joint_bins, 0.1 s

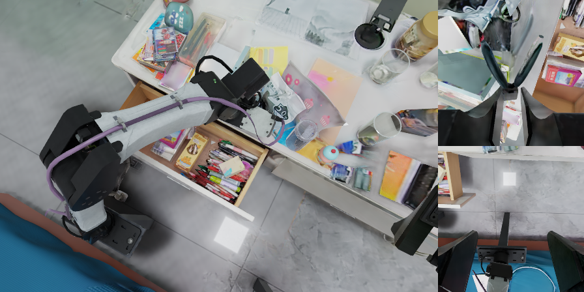R joints -11 86 109 -87 -6 -11, 275 -302 568, 45 2 -89, 2 -100 -1, 87. L joints -24 113 85 -41 -5 64, 419 122 332, 35 -6 -93, -94 -5 -35, 21. Camera 153 -3 1028, 22 12 -97, 47 -88 0

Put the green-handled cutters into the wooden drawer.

128 128 128 128 128 128 255 128 128 128 127 128 126 8
